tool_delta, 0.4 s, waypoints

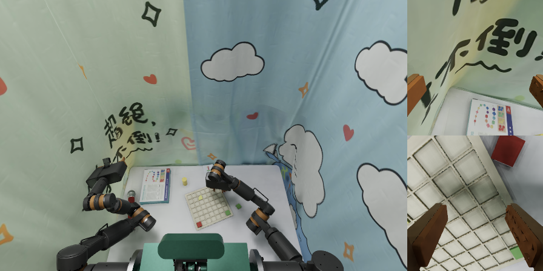R 61 1108 519, 0 100 0, 98 0 -19, 40. L -440 823 538, -6 41 91, 96 -22 16, 72. Camera 1174, -2 76 64, 100 2 0

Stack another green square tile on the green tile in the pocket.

R575533517500500528499 L500500500
